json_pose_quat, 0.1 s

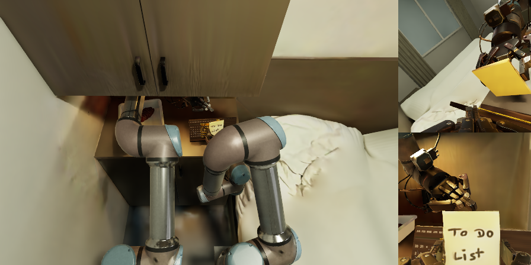R 599 -155 130, 94 28 -21, 27 -96 -5, 79. L 699 -132 162, -47 -81 -36, -60 59 -54, 2. Camera -87 -41 1088, 57 -2 -82, -2 -100 2
{"right": {"position": [0.599, -0.155, 0.130], "rotation": [0.105, -0.772, -0.091, -0.621], "gripper": 0.079}, "left": {"position": [0.699, -0.132, 0.162], "rotation": [0.380, 0.175, -0.806, 0.418], "gripper": 0.002}}

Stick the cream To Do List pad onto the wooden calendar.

{"right": {"position": [0.614, -0.213, 0.103], "rotation": [0.038, -0.831, -0.045, -0.553], "gripper": 0.038}, "left": {"position": [0.710, -0.195, 0.106], "rotation": [0.326, 0.095, -0.830, 0.442], "gripper": 0.000}}
